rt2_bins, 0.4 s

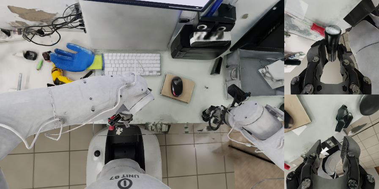R 279 -382 118, 7 -5 -100, -62 -79 0, 45. L 282 16 112, -27 15 -95, -77 -63 12, 22. Camera 303 1 757, 10 -12 -99, -2 -99 12

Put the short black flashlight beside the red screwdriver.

0 128 128 128 128 128 128 159 124 91 116 125 125 186 255
